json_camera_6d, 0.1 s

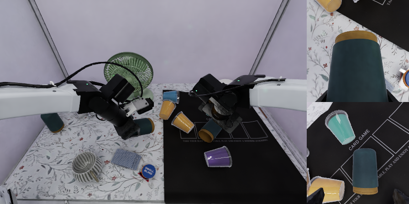R 248 56 597, 27 25 93, 69 62 -37, 89. L -76 98 584, 37 47 80, 50 62 -60, 66. Camera 598, -2 -74 -67
{"right": {"position": [0.248, 0.056, 0.597], "rotation": [0.671, -0.741, 0.001, 0.689, 0.623, -0.370], "gripper": 0.089}, "left": {"position": [-0.076, 0.098, 0.584], "rotation": [0.781, -0.625, 0.005, 0.501, 0.622, -0.602], "gripper": 0.066}}

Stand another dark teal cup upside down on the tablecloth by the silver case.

{"right": {"position": [0.227, 0.097, 0.593], "rotation": [0.659, -0.752, -0.022, 0.689, 0.615, -0.383], "gripper": 0.089}, "left": {"position": [-0.156, 0.072, 0.582], "rotation": [0.915, -0.403, 0.036, 0.324, 0.676, -0.662], "gripper": 0.065}}
